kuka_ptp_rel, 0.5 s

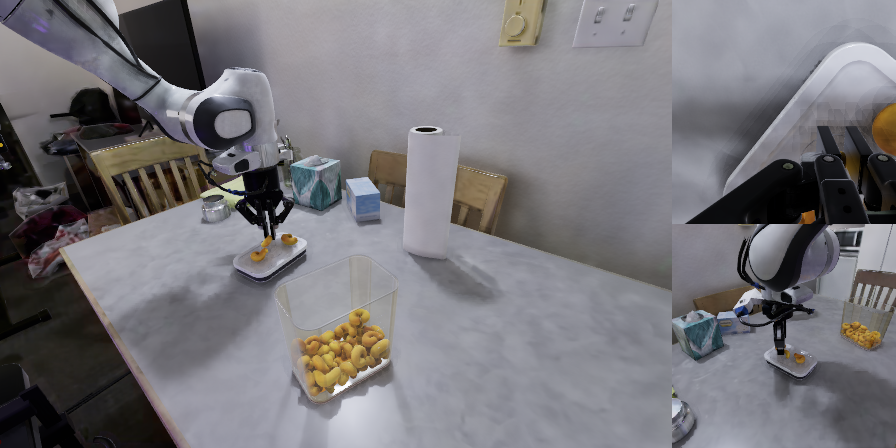R joints 28 42 -18 -96 18 135 137, 659 153 63, -1 0 -100, 69 -73 -1, 12. Camera 289 -425 440, 63 61 -48, 68 -73 -5

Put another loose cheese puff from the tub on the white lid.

PTP_REL {A1 0.05, A2 0.15, A3 0.02, A4 -0.02, A5 0.08, A6 0.14, A7 0.00}
GRIP(11.3)
